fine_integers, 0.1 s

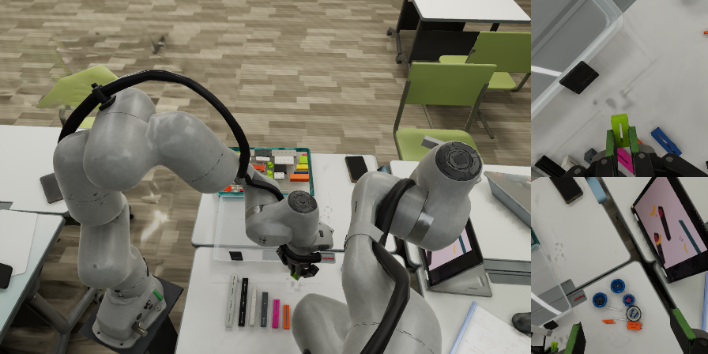R 345 -353 395, 47 3 -88, 1 -100 -2, 87. L 223 -117 88, 1 -1 -100, -26 -97 1, 15. Camera -315 -249 1109, 62 27 -74, 39 -92 0
34517,-35284,39529,-30214,-112,-7619,8743,22257,-11733,8810,31016,-4058,155,1519

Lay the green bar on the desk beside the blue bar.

34518,-35286,39530,-30214,-112,-7619,8753,18240,-17262,8542,31394,705,132,10
